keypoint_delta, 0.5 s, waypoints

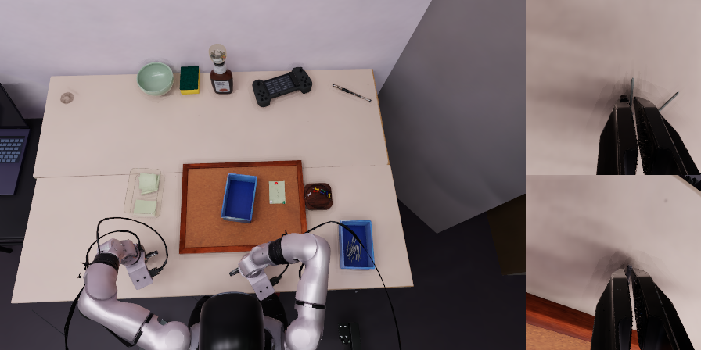R -26 1116 113, -1 100 0, -85 -1 -53, 4. L -352 1115 143, 0 100 -1, -90 -1 -44, 3. Camera 1130, 1 94 35, 100 -1 0

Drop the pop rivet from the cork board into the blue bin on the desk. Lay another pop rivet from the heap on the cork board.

R501450501498500497506500502 L500450500503499499495499495
